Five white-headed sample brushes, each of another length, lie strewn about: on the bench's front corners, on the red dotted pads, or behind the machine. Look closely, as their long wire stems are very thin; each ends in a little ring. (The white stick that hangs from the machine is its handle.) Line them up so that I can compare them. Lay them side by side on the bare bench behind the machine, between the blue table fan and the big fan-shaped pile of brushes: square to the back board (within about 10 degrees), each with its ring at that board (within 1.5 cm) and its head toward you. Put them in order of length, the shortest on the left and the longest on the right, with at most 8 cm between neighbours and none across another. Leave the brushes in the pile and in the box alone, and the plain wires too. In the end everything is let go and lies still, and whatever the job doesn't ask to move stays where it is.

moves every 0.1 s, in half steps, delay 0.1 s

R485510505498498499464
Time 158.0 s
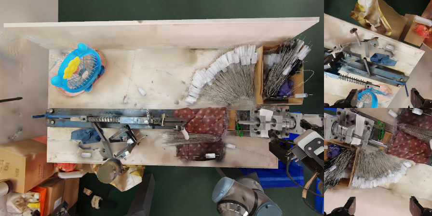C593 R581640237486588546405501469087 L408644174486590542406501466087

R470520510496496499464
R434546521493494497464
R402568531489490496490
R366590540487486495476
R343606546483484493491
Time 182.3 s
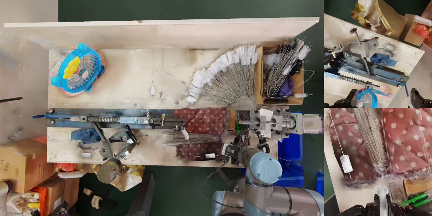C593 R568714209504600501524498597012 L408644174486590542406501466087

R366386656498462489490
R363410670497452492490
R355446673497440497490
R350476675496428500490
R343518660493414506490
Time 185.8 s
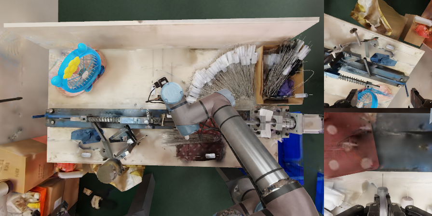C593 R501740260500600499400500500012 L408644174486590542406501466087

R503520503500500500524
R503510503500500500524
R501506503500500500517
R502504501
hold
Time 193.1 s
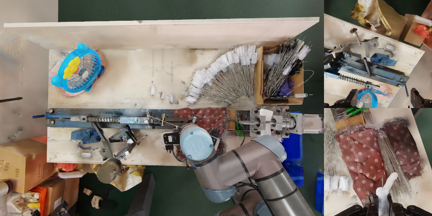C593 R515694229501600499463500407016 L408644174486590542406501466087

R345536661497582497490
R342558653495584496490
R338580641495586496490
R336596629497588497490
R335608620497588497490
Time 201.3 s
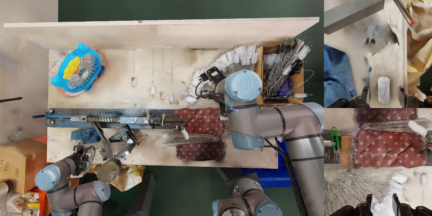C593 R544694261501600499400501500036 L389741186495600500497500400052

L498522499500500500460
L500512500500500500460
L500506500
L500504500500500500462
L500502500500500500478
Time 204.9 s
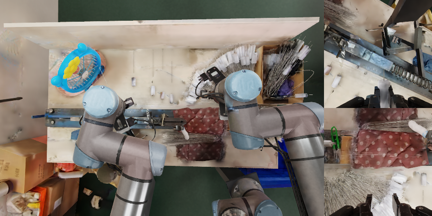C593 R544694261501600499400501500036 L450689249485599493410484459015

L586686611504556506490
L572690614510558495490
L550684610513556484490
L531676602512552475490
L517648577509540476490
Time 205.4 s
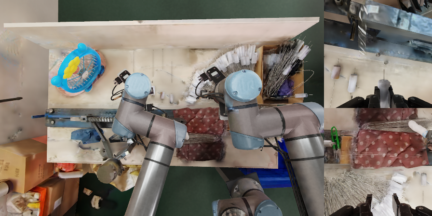C593 R544694261501600499400501500036 L462717266483599500402483486015

L506622556507528481490
L502582533505518487490
L500550517503510493490
L499526508501506496490
L500512504
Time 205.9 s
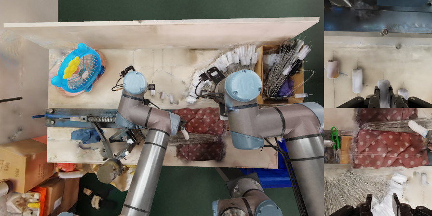C593 R544694261501600499400501500036 L464734274492600505400493500015

L499506502
hold
hold
hold
hold
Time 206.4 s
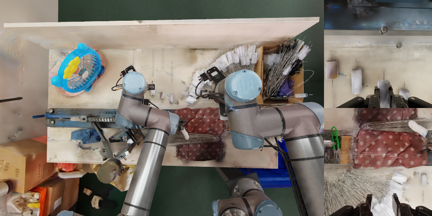C593 R544694261501600499400501500036 L464735274493600506400493501015

hold
L501510509
L501522515
L501538520
L501548524
L502548518
L501544513
L501532509500498500521
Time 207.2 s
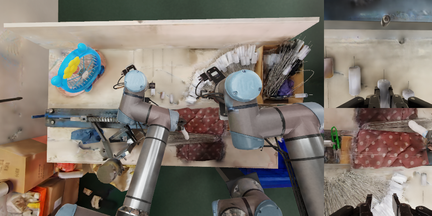C593 R544694261501600499400501500036 L464741276493600505400493501015

L502520507500498500521
L500510504500498500520
L500504504500500500520
L501500503500500500513
hold
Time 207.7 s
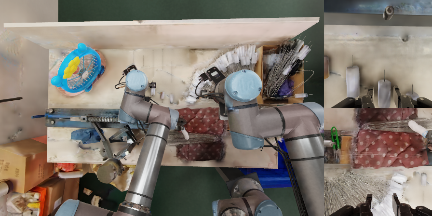C593 R544694261501600499400501500036 L464744277493600505400493500036

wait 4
L504478500
L507454498501500503500
L524406499499498508500
L543360500499498514500
L539330500495498509500
L532312500493498502500
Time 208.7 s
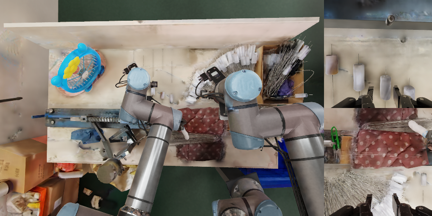C593 R544694261501600499400501500036 L466735277490599504400490500036

L517330500491498495500
L507354498493500491500
L501398498495500492500
L496434499497500492500
L498462499
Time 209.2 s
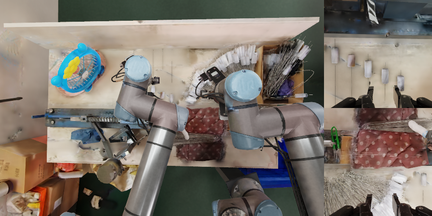C593 R544694261501600499400501500036 L469713277492600500400492500036

L498478499
L500488500
L500492500
L500494500
L499496502
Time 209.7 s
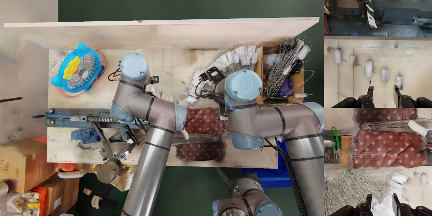C593 R544694261501600499400501500036 L469710277493600499400493500036

hold
hold
hold
hold
hold
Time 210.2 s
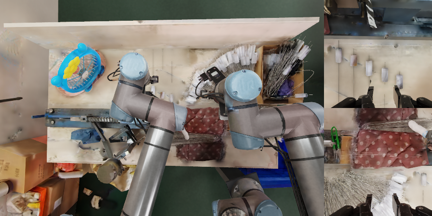C593 R544694261501600499400501500036 L469709277494600500400494500036

hold
hold
hold
hold
hold
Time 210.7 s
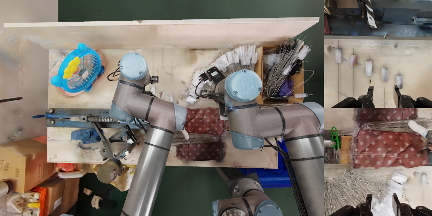C593 R544694261501600499400501500036 L469709277494600500400494500036

hold
hold
hold
hold
hold
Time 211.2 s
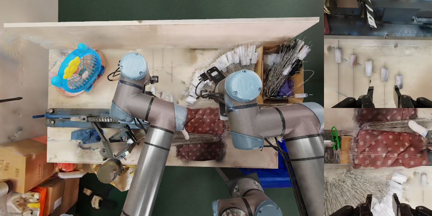C593 R544694261501600499400501500036 L469709277494600500400494500036

done
